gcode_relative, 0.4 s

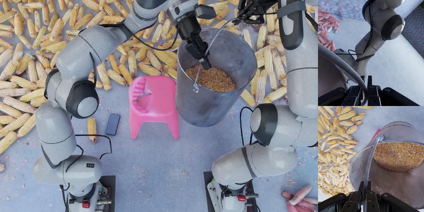R 427 -315 765, 8 51 -85, -85 -41 -32, 7. L 241 -182 751, -83 -39 -39, -55 55 63, 9. Camera -359 -6 1521, 51 -1 -86, -4 -100 -1

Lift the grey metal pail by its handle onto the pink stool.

T1 G91 G1 X5.0 Y1.5 Z8.3 A2.7 B-1.6 C0.5 S0.4
T2 G91 G1 X5.1 Y-3.5 Z1.1 A3.0 B-0.9 C0.7 S0.0
